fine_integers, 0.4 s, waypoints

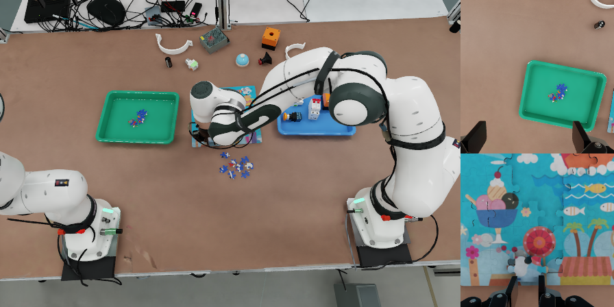R 296 81 28, 0 -1 -100, 3 -100 1, 25. L 530 491 506, 0 4 -100, 10 -99 -4, 90. Camera -233 9 1076, 41 0 -91, -4 -100 -1
29553,8148,2836,31295,475,-16,2516,53013,49136,50579,-30985,-1592,-78,8960

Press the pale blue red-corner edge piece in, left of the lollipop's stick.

29875,8437,1871,31398,669,-4,1491,53010,49138,50582,-30985,-1593,-79,8960
